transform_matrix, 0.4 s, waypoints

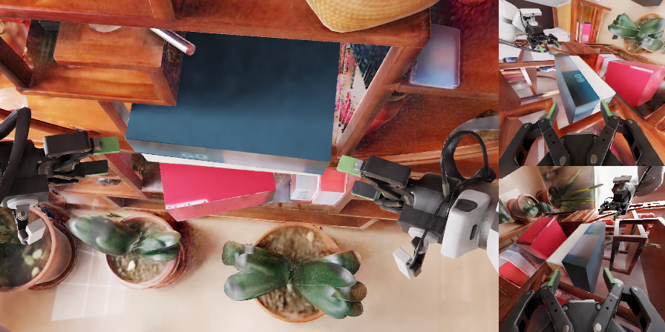R 364 -148 556, 31 85 -43, 14 40 90, 91. L 364 216 553, 31 -85 -42, -15 40 -91, 90. Camera 164 -16 1291, 27 2 -96, 9 -100 0
right matrix: -0.941 0.142 0.307 0.364 0.338 0.403 0.850 -0.148 -0.004 0.904 -0.427 0.556; gripper: 0.091
left matrix: -0.939 -0.151 0.310 0.364 -0.345 0.396 -0.851 0.216 0.006 -0.906 -0.424 0.553; gripper: 0.090

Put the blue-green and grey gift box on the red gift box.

right matrix: -0.901 0.155 0.405 0.382 0.434 0.330 0.839 -0.143 -0.004 0.931 -0.364 0.550; gripper: 0.080
left matrix: -0.892 -0.166 0.420 0.386 -0.452 0.326 -0.830 0.214 0.001 -0.931 -0.366 0.546; gripper: 0.080
